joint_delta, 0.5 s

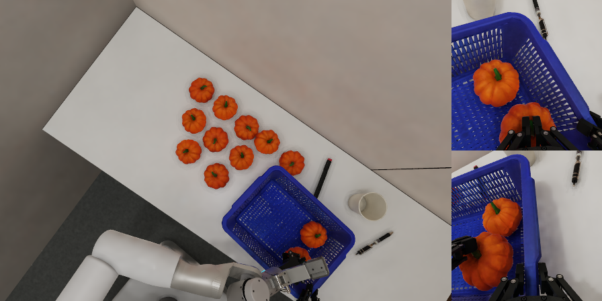R joints -4 23 -1 -122 65 45 -32, 463 -223 92, 78 19 -59, -6 -92 -38, 17. L joints -69 11 78 -81 -107 32 45, 512 -146 111, 48 -47 -74, -49 -85 22, 5. Camera 566 191 1012, 6 5 -100, 63 -78 0

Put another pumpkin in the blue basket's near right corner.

R500500500500500500500483 L517497519529529488457495
